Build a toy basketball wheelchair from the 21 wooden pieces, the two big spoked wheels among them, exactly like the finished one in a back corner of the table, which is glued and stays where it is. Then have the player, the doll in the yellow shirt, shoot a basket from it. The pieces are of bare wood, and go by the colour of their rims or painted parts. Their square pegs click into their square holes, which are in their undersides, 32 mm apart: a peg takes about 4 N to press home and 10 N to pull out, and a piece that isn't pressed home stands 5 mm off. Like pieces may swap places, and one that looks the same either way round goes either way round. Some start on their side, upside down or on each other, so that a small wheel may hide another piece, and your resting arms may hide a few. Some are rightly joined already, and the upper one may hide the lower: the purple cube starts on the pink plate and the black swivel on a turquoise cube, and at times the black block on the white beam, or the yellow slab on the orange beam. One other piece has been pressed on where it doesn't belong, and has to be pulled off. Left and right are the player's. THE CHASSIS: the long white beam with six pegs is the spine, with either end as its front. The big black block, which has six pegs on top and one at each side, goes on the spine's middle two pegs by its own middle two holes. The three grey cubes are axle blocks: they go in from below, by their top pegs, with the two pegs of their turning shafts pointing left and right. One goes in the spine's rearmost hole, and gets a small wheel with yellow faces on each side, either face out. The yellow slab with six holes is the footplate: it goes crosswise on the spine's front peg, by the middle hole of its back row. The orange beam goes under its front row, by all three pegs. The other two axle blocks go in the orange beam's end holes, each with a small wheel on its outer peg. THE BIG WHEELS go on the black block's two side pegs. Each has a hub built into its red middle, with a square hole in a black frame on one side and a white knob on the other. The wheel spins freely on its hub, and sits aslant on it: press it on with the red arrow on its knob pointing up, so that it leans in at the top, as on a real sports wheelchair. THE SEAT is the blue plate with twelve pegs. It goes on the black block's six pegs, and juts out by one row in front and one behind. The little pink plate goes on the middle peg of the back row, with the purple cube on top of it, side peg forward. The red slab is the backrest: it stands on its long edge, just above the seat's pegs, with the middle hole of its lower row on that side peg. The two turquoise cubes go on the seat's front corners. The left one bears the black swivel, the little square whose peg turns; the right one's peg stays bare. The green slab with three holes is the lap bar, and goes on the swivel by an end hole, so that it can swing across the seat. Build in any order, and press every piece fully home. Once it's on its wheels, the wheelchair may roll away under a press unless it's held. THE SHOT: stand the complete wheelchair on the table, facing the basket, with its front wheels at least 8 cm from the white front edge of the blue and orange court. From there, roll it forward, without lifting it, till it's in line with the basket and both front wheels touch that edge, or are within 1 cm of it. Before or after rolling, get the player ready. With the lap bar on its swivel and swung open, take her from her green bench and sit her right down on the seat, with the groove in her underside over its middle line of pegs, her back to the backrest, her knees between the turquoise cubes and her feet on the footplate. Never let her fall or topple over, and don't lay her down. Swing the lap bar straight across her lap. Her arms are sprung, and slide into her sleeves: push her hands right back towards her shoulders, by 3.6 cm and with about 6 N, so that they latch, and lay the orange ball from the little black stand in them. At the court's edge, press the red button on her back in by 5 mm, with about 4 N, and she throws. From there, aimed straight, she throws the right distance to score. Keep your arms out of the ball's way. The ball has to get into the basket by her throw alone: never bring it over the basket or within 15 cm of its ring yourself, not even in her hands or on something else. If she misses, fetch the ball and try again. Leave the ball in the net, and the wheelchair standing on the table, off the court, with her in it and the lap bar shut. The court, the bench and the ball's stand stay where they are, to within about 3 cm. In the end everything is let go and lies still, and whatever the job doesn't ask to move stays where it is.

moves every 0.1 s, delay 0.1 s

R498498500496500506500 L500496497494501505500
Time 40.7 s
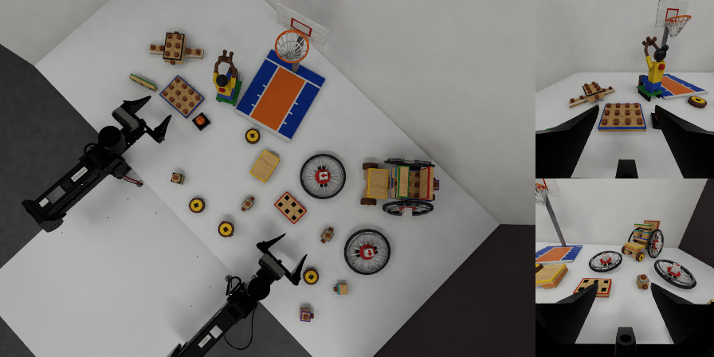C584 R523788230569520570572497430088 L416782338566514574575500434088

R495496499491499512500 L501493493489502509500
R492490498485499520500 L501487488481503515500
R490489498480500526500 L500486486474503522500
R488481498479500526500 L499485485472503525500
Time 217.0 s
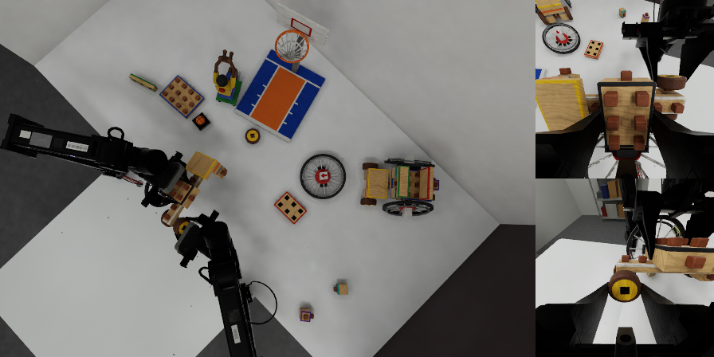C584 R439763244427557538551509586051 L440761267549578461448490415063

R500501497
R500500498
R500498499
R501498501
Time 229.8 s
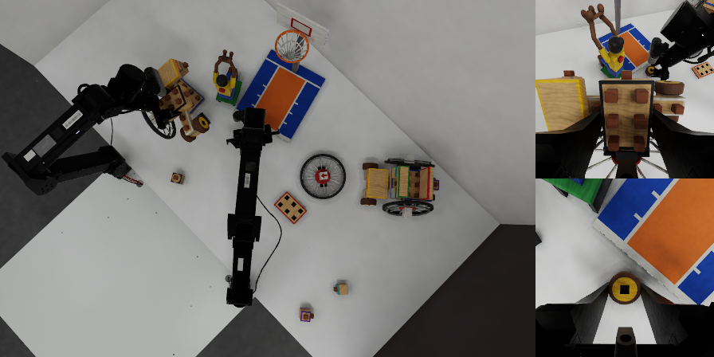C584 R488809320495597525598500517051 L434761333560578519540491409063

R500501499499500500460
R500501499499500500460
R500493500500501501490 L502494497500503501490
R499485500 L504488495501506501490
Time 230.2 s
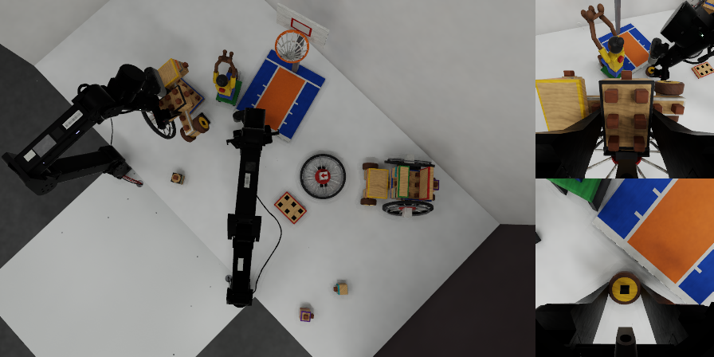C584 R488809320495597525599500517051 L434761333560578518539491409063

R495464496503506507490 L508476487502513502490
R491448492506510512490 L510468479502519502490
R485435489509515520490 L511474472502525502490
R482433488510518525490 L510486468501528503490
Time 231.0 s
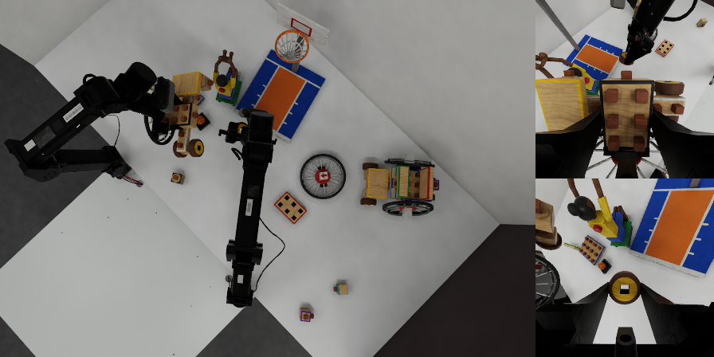C584 R478769318460577549584552486051 L442752317559580491485499401063

R481458504505512541490 L506529473500524499490
R482473501503508539490 L505533476500521498490
R484488502502504528490 L503523482500514498490
R486494503503502518490 L502510488499509498490
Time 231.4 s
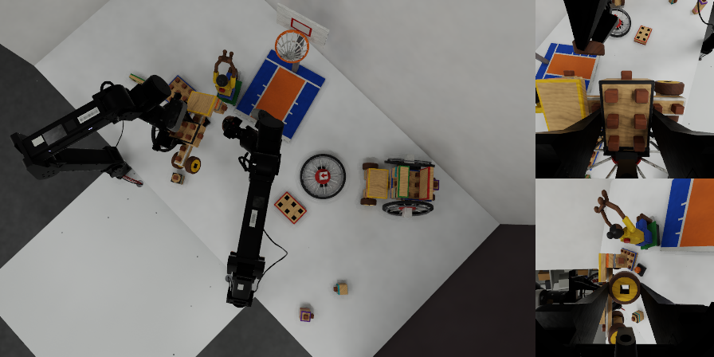C584 R472760318439555557553582478051 L443763310554581479463500407063

R491494503503500508490 L502501492498505498490
R496493502503500503490 L500499493498503498490
R499494501 L499499493497502499490
R499495501 L499499493497502500490
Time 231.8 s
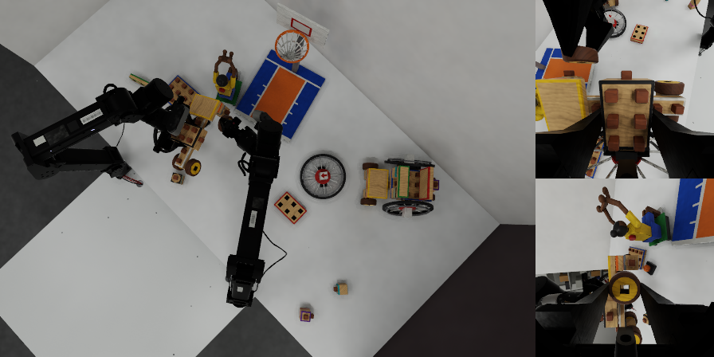C584 R469760319435547559543588478051 L444764309555580478460503409063

R499495500 L500500493497502500490
R499495500 L500500493497502500490
R499496500 L499499495497502500490
R499498500 L499500497
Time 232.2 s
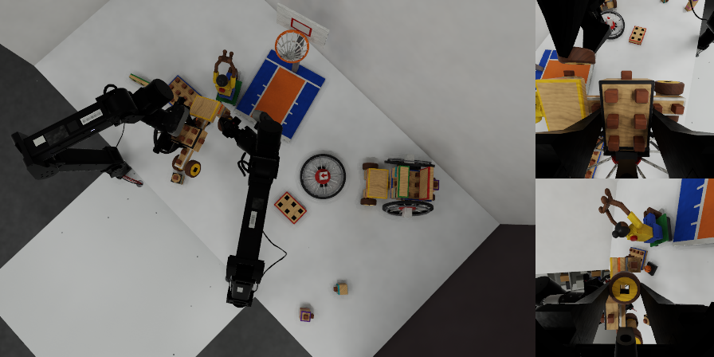C584 R469759319435546560543588479051 L444764308555580476458502409063

hold
hold
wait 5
R502502503500499500490
R504504505501499500490
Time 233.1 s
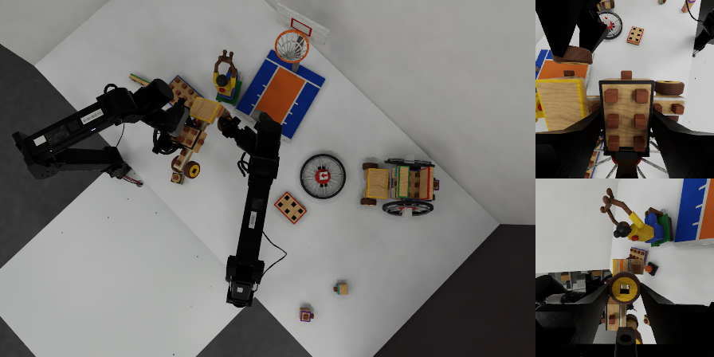C584 R469759319434546560543588480051 L444764307555580474458500409063

R507509509502498499490
R510512512503498499490
R510511512503498499490
R509509511503498499490
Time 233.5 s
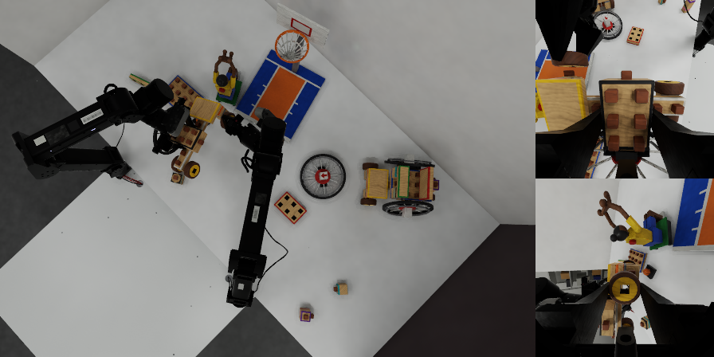C584 R471763322433545559543588483051 L444764307555580474458500409063

R506506508503498499490
R504505506
R502503504
R501502503
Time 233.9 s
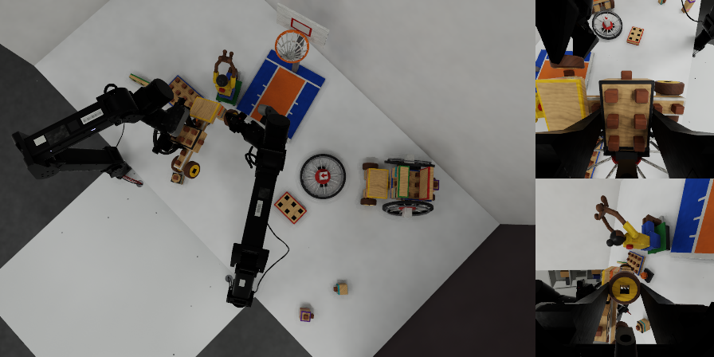C584 R473765324432544559544588485051 L444764307555580474458500409063

R501502502
R501502502
R500502502
R500502502
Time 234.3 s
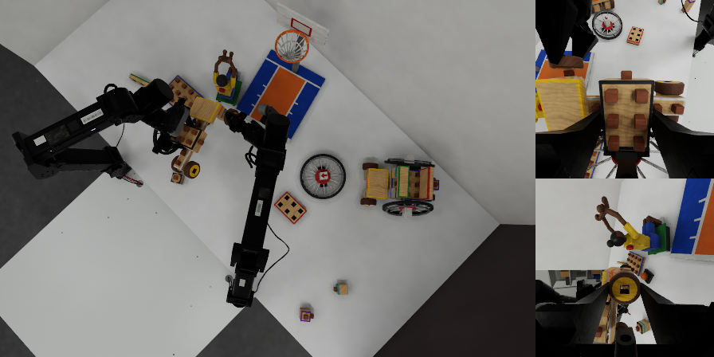C584 R473765325432544559544588486051 L444764307555580474458500409063

R500502502
R500501501
R500501501
hold
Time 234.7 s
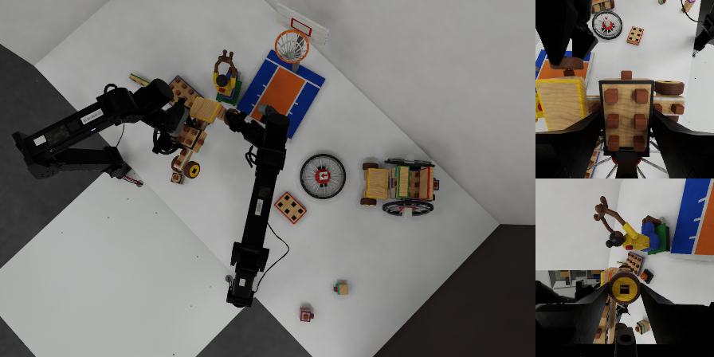C584 R473765325432544559544588486051 L444764307555580474458500409063

R499501501
hold
R498501501
R498502501
R498502501
R498503501
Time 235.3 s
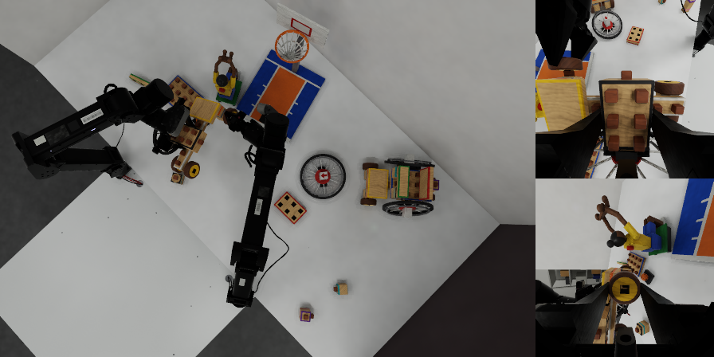C584 R472765325432543559545589487051 L444764307554580474458500409063

R497504501
R497505501
R497505501
R497505500
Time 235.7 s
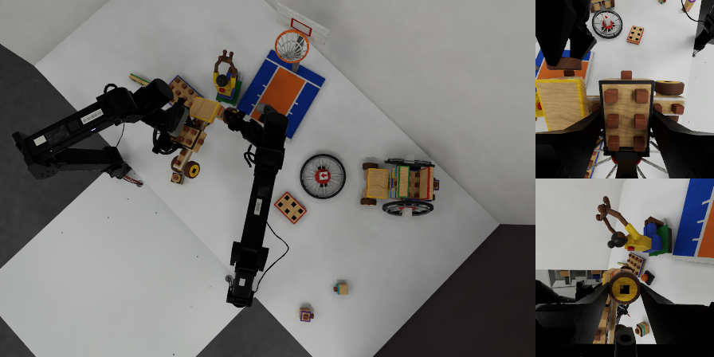C584 R472765326432543560545588487051 L444764307554580475458500409063

R498504500
R498504500
R498504499
R498504499
R498503499
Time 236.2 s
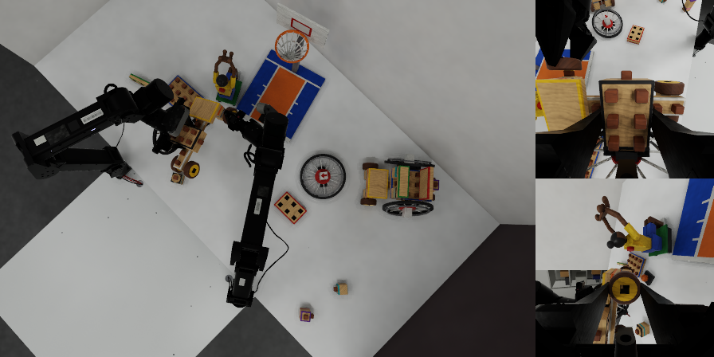C584 R472765326432543560545588487051 L443765307554580475458499409063

R498502499 L502499499
R499501499 L502498500
R499501499 L502498500
L501499500
R503499498 L501498500
R506497495 L502498500
R505497496 L501499499
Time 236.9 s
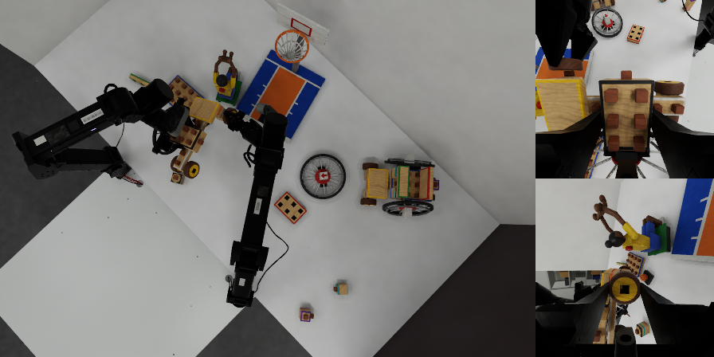C584 R472766326432544559545588485051 L444765307554580474458500409063

R504497498
R502498500 L498501502
R501499501 L498502502
R502500500 L498502502
R501502499 L499502502
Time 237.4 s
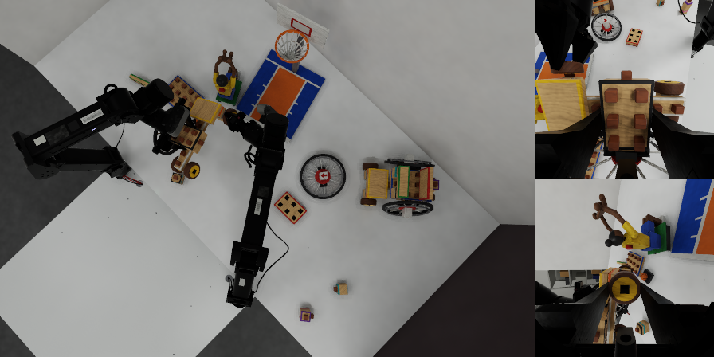C584 R472766325432544559544588486051 L444764307555579474457500410063

R501500498 L499502501
R501497498
R502496500 L500501502
R502496501 L500501502
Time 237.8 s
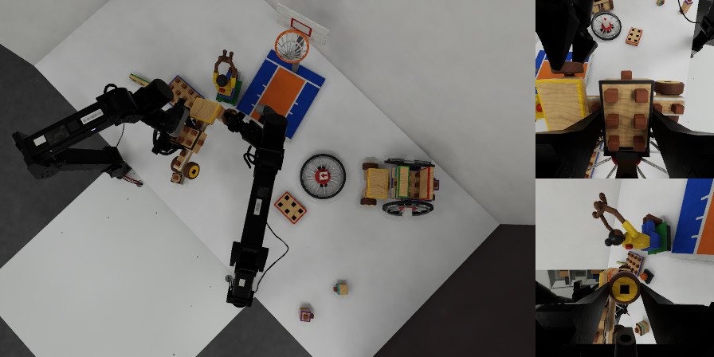C584 R471766325432544559545588486051 L444764307555579473457499410063

R503497502
R503498502
R503500501
R504501499
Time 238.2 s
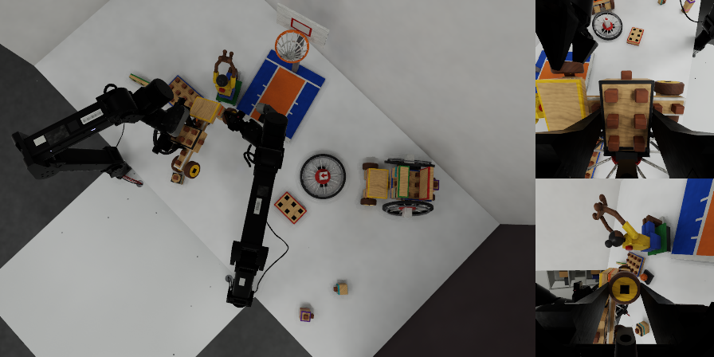C584 R472766326432544559545588486051 L444764307555580475457500409063

R501501499
R498500500
hold
R501498499
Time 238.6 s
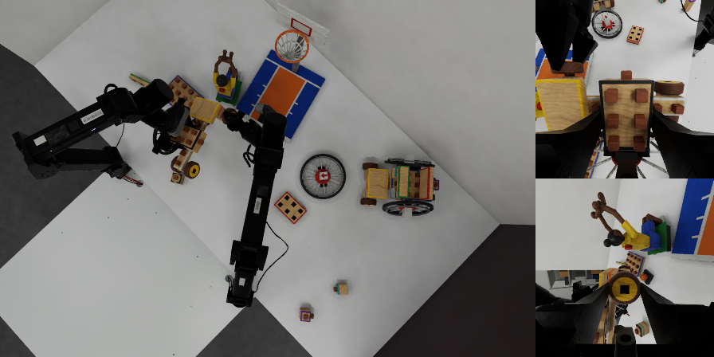C584 R471767326432544559545588486051 L444765307554580475458500409063

R501497499
R501497499
R501497499
R501498499
R501498499
R501498499
R501498499
hold
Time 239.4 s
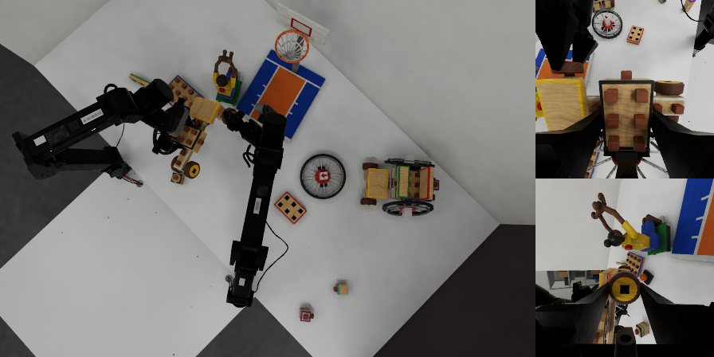C584 R471767326433544559545588486051 L444764307554580475458500409063

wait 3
R500500500501499501490
R497502500 L504496499501501497490
R494504500500498501490 L507492499501501495490
R492506501 L511489498501502493490
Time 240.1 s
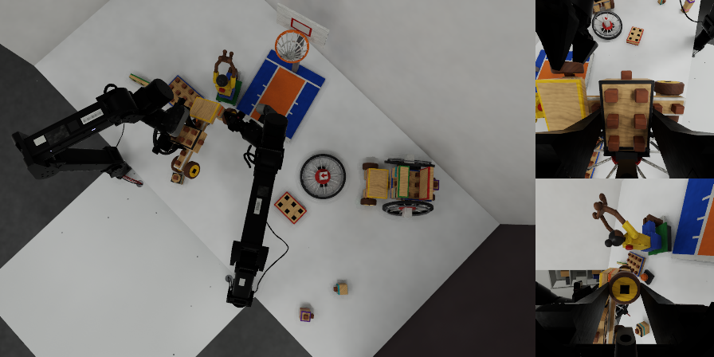C584 R471766326432543559544589487051 L444764307555579474458500409063

R489509500 L514486498502503491490
R487511500497498500490 L516483498502504489490
R486511500496498500490 L517481497502505488490
R487511499496497501490 L518480498502505487490
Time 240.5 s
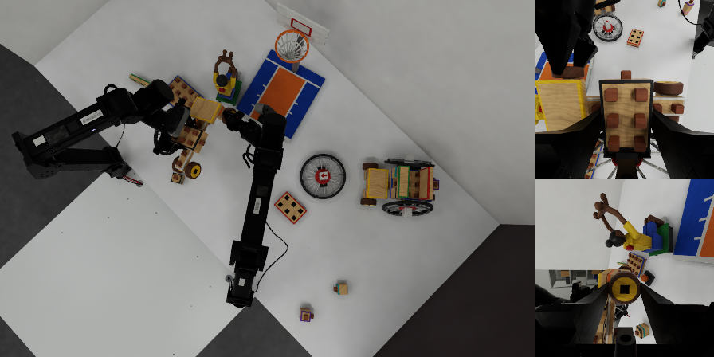C584 R471766326432542560544589488051 L445763307556579474458501409063

R485513498496497501490 L519479497502506486490
R484514497496497501490 L521477497503507485490
R482516497495497501490 L523475496503507484490
R482515497495496501490 L523474496503508483490
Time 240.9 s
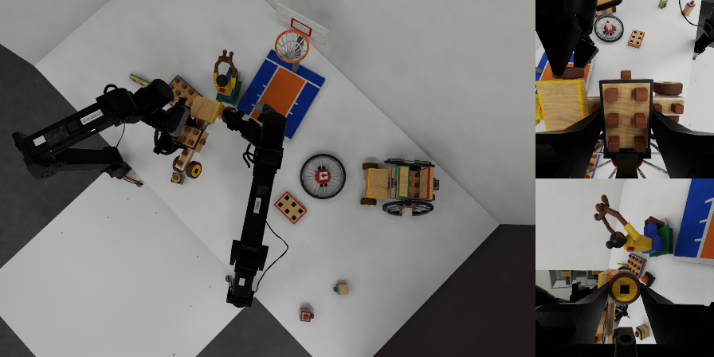C584 R471766327432542560544589488051 L445763307556579475459501409063

R482515497494497499490 L523474496503508483490
R482515496494497497490 L522475495503508483490
R482515496494495499490 L522475495503508483490
R481516495494493501490 L522475495503508484490
